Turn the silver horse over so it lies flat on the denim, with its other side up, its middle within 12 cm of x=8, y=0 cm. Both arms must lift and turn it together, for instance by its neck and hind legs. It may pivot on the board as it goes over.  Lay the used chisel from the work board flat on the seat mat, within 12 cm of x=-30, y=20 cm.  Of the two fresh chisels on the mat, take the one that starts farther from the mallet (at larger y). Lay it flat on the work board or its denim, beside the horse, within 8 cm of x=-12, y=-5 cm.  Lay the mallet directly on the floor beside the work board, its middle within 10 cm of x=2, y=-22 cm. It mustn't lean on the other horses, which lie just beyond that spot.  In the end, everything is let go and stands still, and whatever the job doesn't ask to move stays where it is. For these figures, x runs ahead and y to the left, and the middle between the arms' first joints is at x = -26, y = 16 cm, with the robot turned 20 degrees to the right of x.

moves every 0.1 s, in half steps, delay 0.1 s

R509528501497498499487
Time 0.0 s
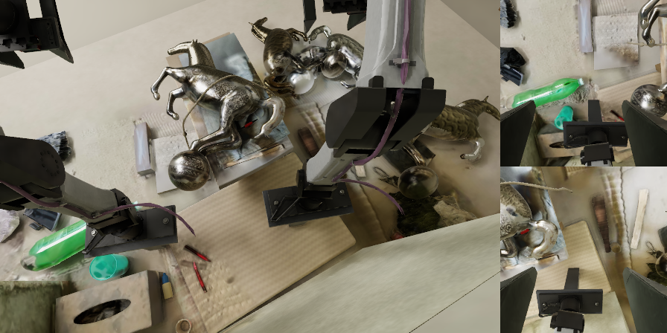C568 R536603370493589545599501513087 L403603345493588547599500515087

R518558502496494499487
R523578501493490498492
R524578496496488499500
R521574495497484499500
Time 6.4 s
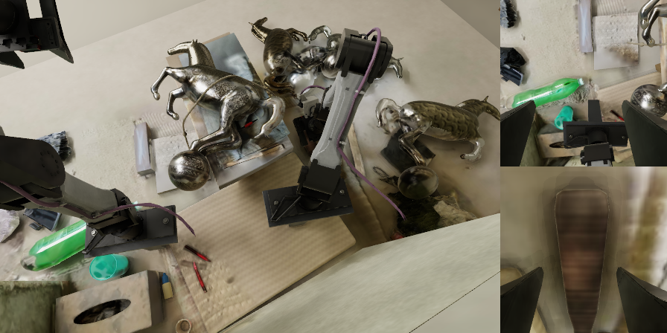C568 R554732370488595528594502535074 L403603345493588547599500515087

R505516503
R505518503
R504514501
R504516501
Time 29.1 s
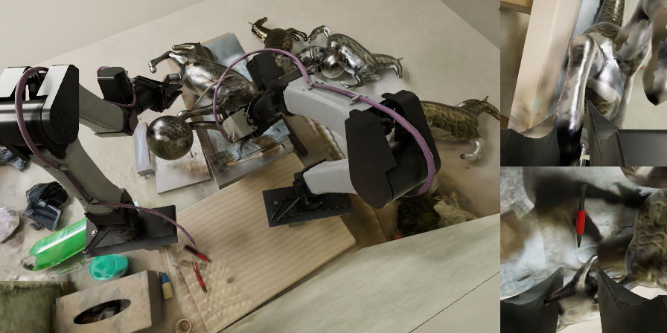C568 R503669357468592525443461572032 L446664381539541582519409536016

R445438586528494509490 L420416582529482505490
R447438581528496509490 L424416576527482506490
R448442577528494509490 L427418573527484506490
R454442570528494509490 L431420565527484506490
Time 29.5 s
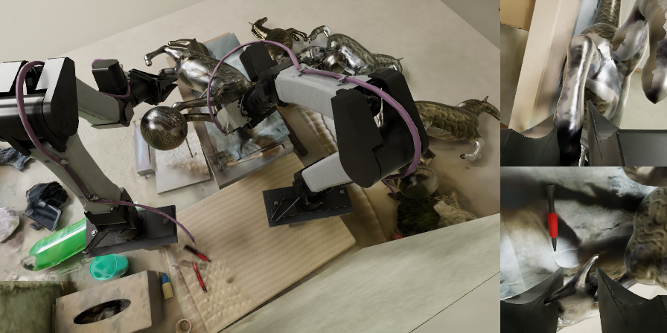C568 R500668362468591525444461573032 L442663386539541583518409537015

R457444565528494508490 L436422560527486506490
R462456551523494505490 L450432546522490503490
R465468541518492504490 L460442537520494502490
R467468539518492504490 L463444534520494504490
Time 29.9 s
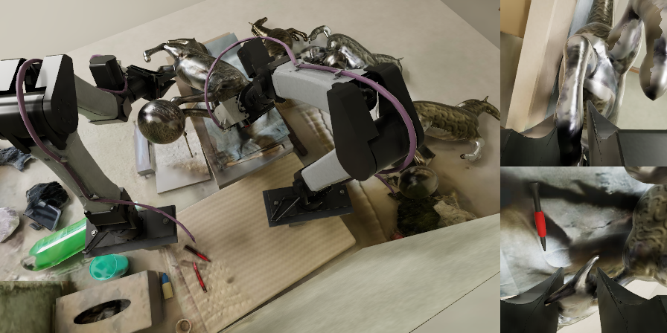C568 R500668364469591526445461573031 L442662388540540582517408536015

R470474531514492504490 L469448527518496502490
R471480527511492502490 L474452523517498501490
R473484522511492502490 L477454520515500501490
R475488519509492503490 L482458516515502499490
R475492515507492502490 L486460515515504499490
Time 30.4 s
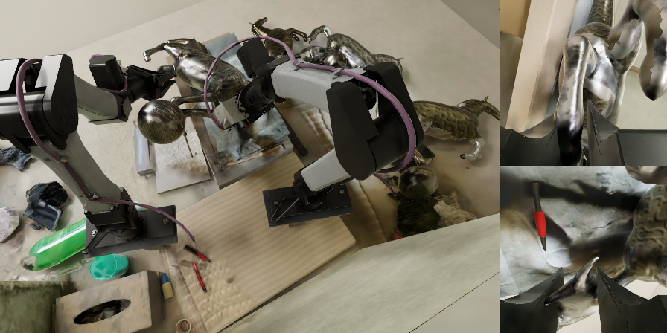C568 R500668364469592525444461573031 L442662388540540582517408536015

R477494512505492503490 L489464512512504498490
R480498509504492501490 L494466508512506498490
R479500507503492501490 L496466506511508496490
R479500507503492501490 L496466506511508496490
R479500507503492501490 L496466506511508496490
R479500507503492501490 L494466506512508498490
R479500507503492501490 L494468506510506499490
R479498507503492501490 L496468508510506499490
R477498508503492501490 L494468508510506499490
R477498508505492503490 L494468508510504499490
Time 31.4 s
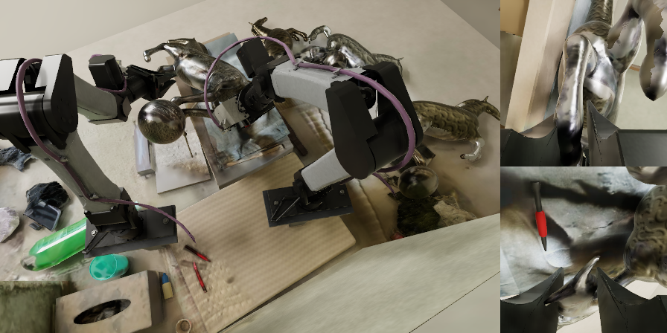C568 R500668364470592525444462574032 L442662388541540582517408536015

R477498508505492503490 L494468508510504499490
R479498507503492503490 L494470508510504499490
R475504500504496507490 L475470513509498503490
R473508494504498511490 L455472517506492506490
R470508493506502517490 L449468517507492508490
R468508492507506521490 L441464520508490510490
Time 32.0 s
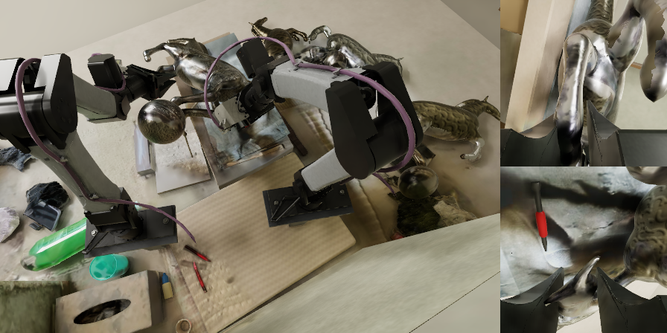C568 R500669363469591526445460574032 L442662387544540580518408536015

R458496493513510525490 L437458513508488512490
R451486498516514528490 L430454507508488510490
R442478498518518530490 L420452495507488508490
R437470500522520533490 L415448486506488506490
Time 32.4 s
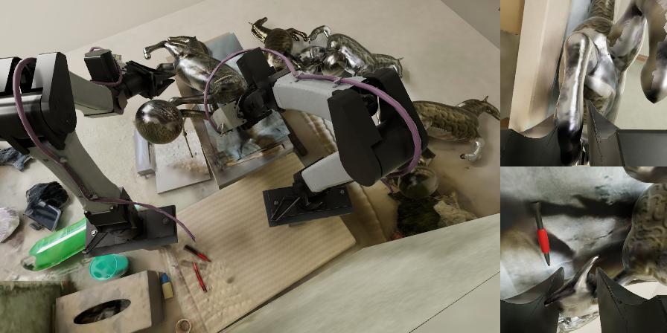C568 R496670362464588532453453575031 L440661388546543578524410535016

R432470500520520535490 L411438479509486503490
R436470498518522534490 L416426477513488500490
R439474495515522533490 L428420474515490499490
R444476496513524533490 L437412470515492499490
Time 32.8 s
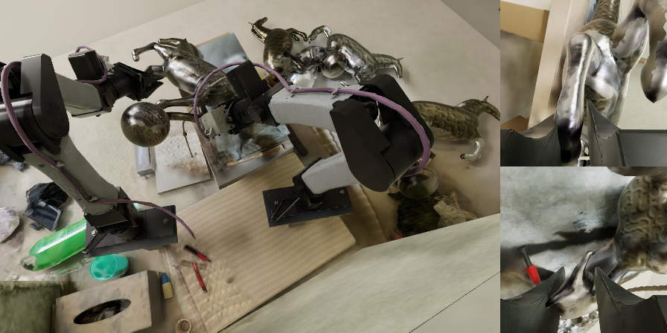C568 R487669360455579541463442572029 L431661385542546578527412538016

R453480497511524534490 L447408467518496496490
R457484498511526532490 L452404465519498494490
R500500500500500500490 L500500500500500500490
R500500500500500500490 L500500500500500500490
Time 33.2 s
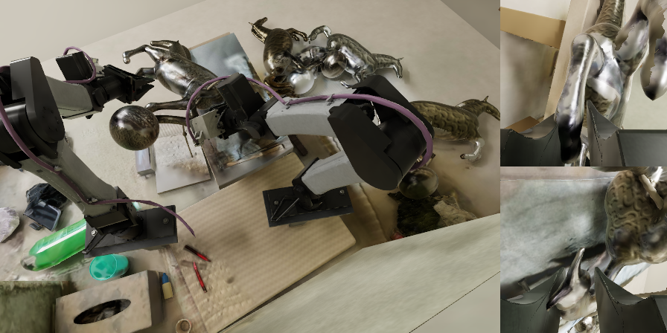C568 R482669359450573547472435571029 L426662383538549578529413540016

R498500501 L495486497
R499504498 L497488497
R499504498 L499488498
R496508489496498499490 L485492499503496501490
R492514482490498495490 L468496500501494502490
R488510483490500495490 L465490501502494499490
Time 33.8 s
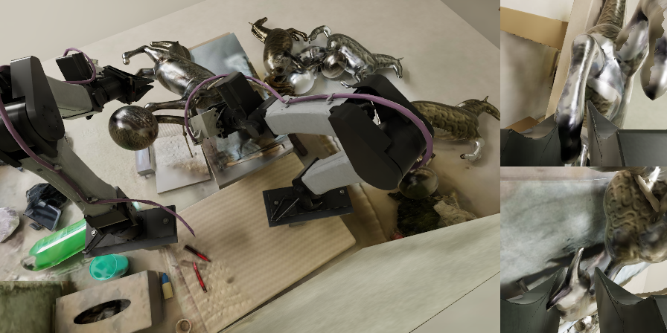C568 R482668359451574546470436571029 L426662383538549578528413541016

R484506484489504499490 L463482502
R475498489494510508490 L461468496506496498490
R468490494497512516490 L461450492511496496490
R467488496499518523490 L464440480511496494490
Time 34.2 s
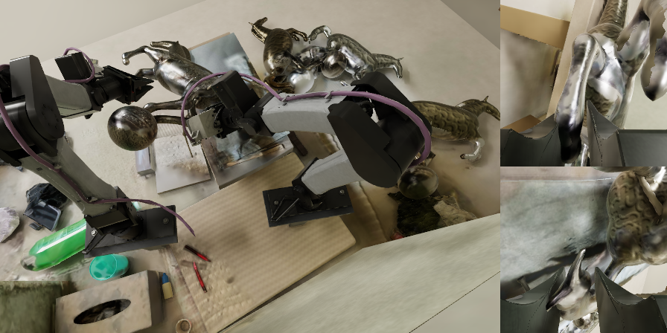C568 R481668358454576546468438572029 L426663383539550578529413541016

R466484501500522532490 L466430469510496492490
R478494503500526538490 L475422464512496492490
R493504504501530540490 L487414462514496491490
R510510509503538541490 L511402477516504492490
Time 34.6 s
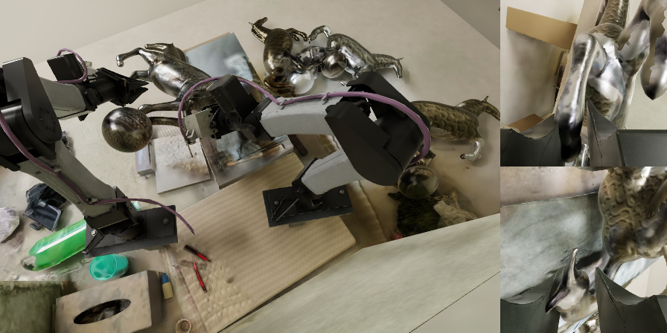C568 R477667358447568550481433571030 L421662380536552578529415544015

R521512512501542542490 L532390494519510494490
R527516512494542538490 L544382511521514495490
R533522510486538534490 L554372524522518497490
R532522508482532534490 L555366532525514498490
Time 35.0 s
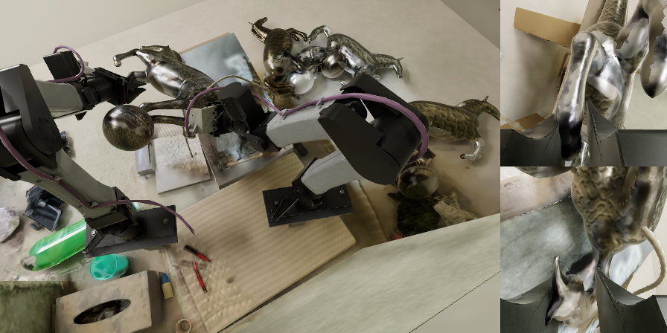C568 R477666361441555559503429570029 L422660379532556576531417547015

R530522509482528534490 L557362538529512499490
R529518511482526534490 L556364542530508501490
R527514512484526533490 L556364547530506502490
R528510514484526533490 L555366551531502504490
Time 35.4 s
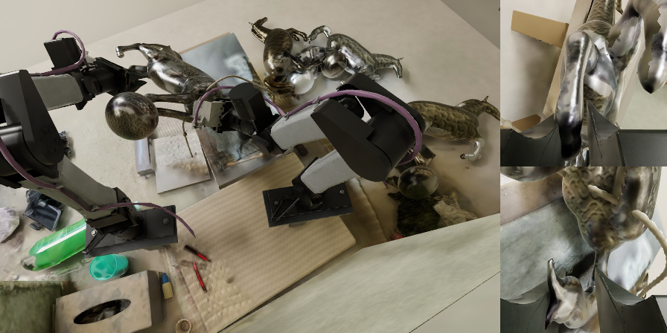C568 R478667362436549559519435574029 L424655382529558576535419548016

R527504516486526532490 L556366553533498504490
R527496518483526531490 L555366557533494504490
R527490518483526531490 L554366560533490504490
R522488514487524525490 L547374552532494500490
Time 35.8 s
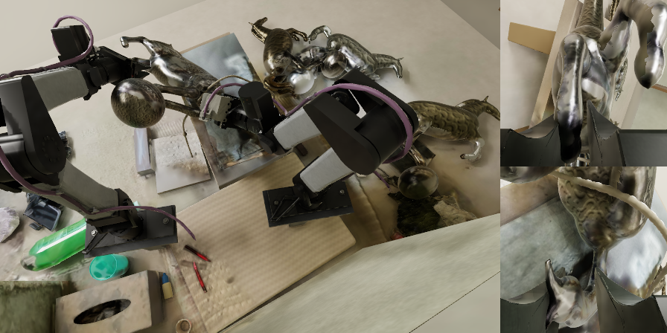C568 R480667364433544560531444577030 L428650385522559578539422548016

R500500500500500500490 L500500500500500500490
R500500500500500500490 L500500500
L504498499
L506496500
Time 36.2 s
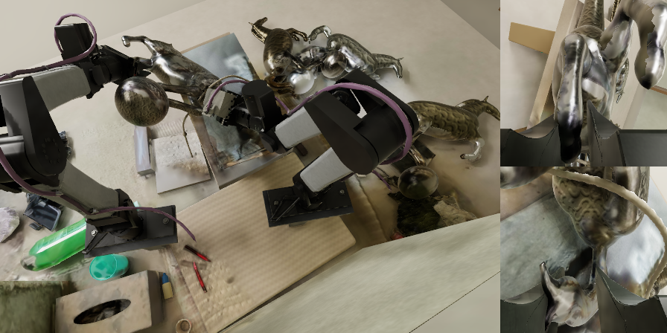C568 R481667365433544560533445577031 L428650386520559578539422549016

L506496500
R501498502496502508490 L513486506503504497490
R504496505491506516490 L520476510506506498490
R509496508484510522490 L527466516508504499490
R510498509480514528490 L529456524513504500490
R511494509478518529490 L532446532515502501490
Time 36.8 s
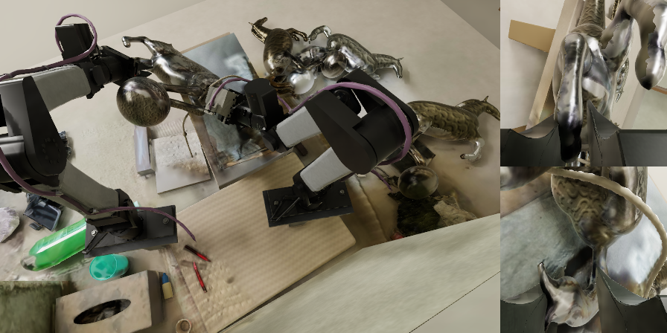C568 R482667366432543559536448578032 L429650385520560577538422550016

R513492508475520527490 L536438537518500502490
R514488510475522527490 L538430544522498501490
R517482513475526527490 L542424549523496501490
R518476517479528530490 L544422555524492502490
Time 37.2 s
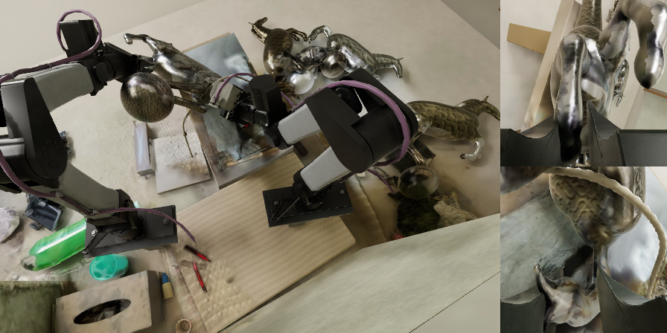C568 R483667366431544557539456581034 L431648387516560579539423550016

R520470521484528533490 L546418561523488505490
R518466521486526534490 L546418562523486505490
R517464524489524531490 L546422561521488506490
R513468521492522526490 L543432551520494502490
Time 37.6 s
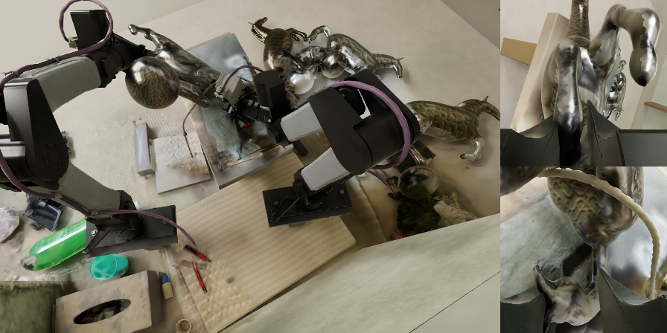C568 R484666368429541557546466582034 L434644393505557582541424551016

R513468519495520523490 L541436547519496500490
R510468518498518520490 L540440544517498501490
R510468518498516518490 L540442544517498501490
R508470516499514517490 L542444543516498499490
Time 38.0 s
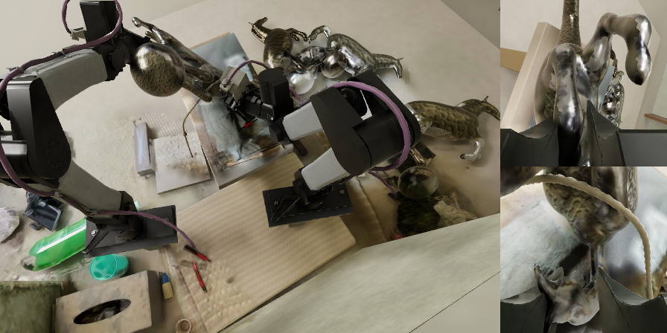C568 R485664369429539559551471581032 L435641396499556583542425551016

R505470515499512517490 L541450541516498499490
R503472514501510515490 L538454538515500499490
R500472513501508515490 L537458536513500500490
R498470511503506514490 L537460534513500500490
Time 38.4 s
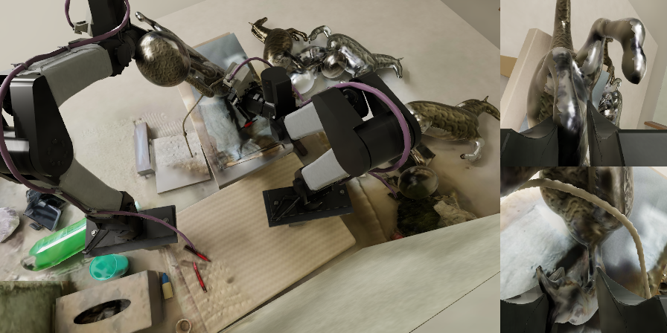C568 R486663370429537560555475580030 L437639399495554584542425551016

R497472509502504512490 L534464531512502498490
R496474508503504509490 L532466527511504496490
R496474506505502509490 L531468523511504494490
R494474506505502509490 L531468523511504494490
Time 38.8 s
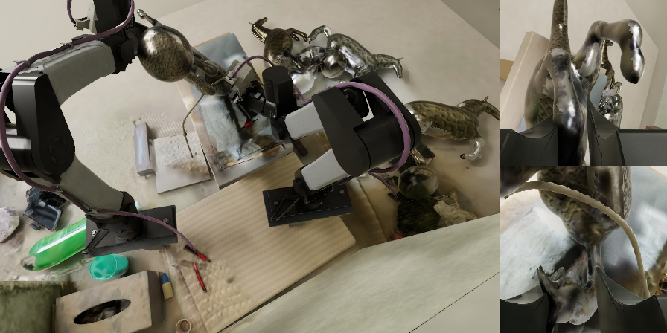C568 R486663370429537560556477580030 L438638400493554584543426551016

R494476506505502509490 L531468523511504494490
R494476506505502509490 L529468522511506494490
R494476506505502509490 L529468522511506494490
R494476506505502509490 L529470522511506494490
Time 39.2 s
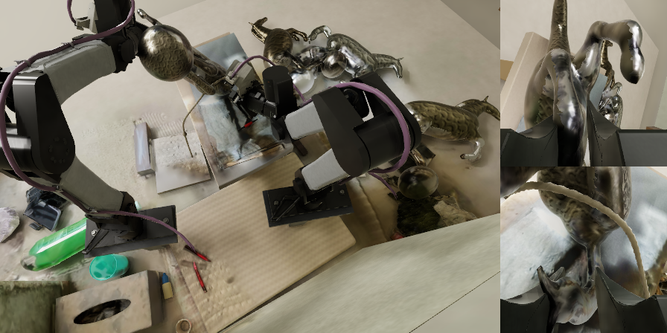C568 R486663370429537560556477580030 L438638400492554584543426551016

R477466493506496513490 L536458530513508494490
R458458481508490516490 L542448538515510493490
R444452470508486518490 L547440545518514492490
R432448460509480520490 L552434548520516491490
R427448453507478521474 L556432547523518492490
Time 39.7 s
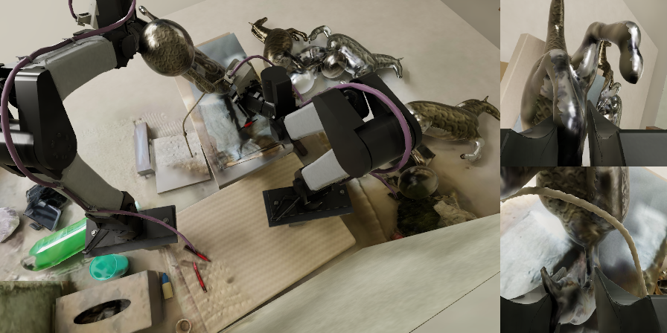C568 R485662370431536564559477577025 L439637403493553584543425550016

R423450446505474521475 L562428547523518492490
R421454440503472520477 L566428545523522492490
R420458436501470521478 L572428543524524490490
R423458441498474524479 L576434544521522493490
